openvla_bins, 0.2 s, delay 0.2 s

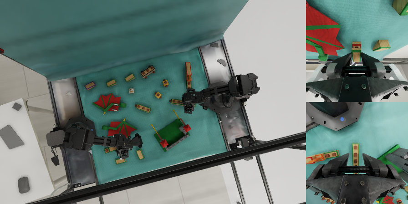R 239 7 1437, 25 16 95, -15 98 -13, 49. L -232 286 1426, -49 25 83, 30 95 -10, 31. Camera 1495, 1 -12 -99

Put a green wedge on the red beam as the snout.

128 128 128 128 128 128 193 129 129 132 129 130 127 0
